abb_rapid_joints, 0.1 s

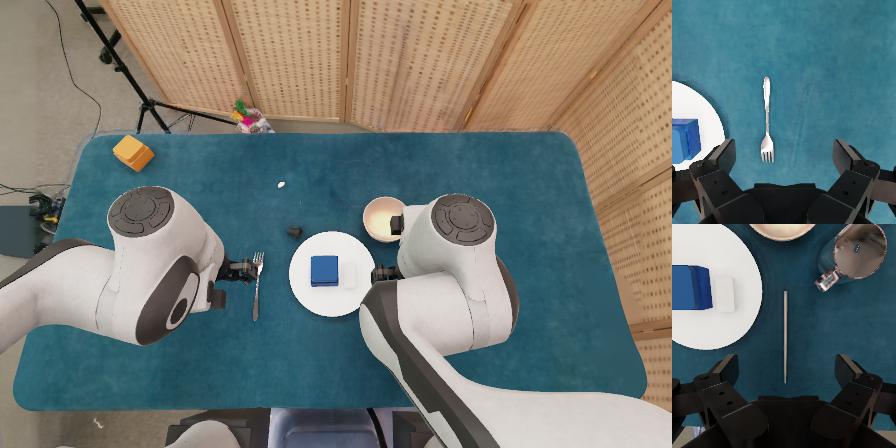R joints 8 -22 12 -162 7 140 -35, 340 -138 172, 1 0 -100, 7 -100 0, 84. L joints -19 -27 15 -165 10 138 119, 334 218 175, 0 0 -100, -5 100 0, 85. Camera 176 0 869, 38 1 -93, 3 -100 1
T_ROB_R: MoveAbsJ [7.6,-21.9,11.6,-162.0,6.8,140.5,-35.3], vmax, fine, tool0;
T_ROB_R: g_MoveTo 84.4;
T_ROB_L: MoveAbsJ [-18.7,-27.1,14.7,-165.2,10.2,138.1,118.8], vmax, fine, tool0;
T_ROB_L: g_MoveTo 84.9;

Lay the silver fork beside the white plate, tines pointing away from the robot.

Stop;
